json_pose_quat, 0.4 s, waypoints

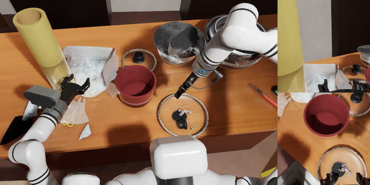R 338 -68 227, 15 16 -98, 70 -71 0, 62. L 432 317 183, 93 -27 -25, -29 -96 -4, 62. Camera -60 102 816, 55 -2 -83, -4 -100 0
{"right": {"position": [0.338, -0.068, 0.227], "rotation": [0.043, -0.920, -0.376, -0.101], "gripper": 0.062}, "left": {"position": [0.432, 0.317, 0.183], "rotation": [0.071, 0.779, -0.127, 0.609], "gripper": 0.062}}

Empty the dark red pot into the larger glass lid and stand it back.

{"right": {"position": [0.332, -0.071, 0.230], "rotation": [0.042, -0.919, -0.379, -0.098]}}
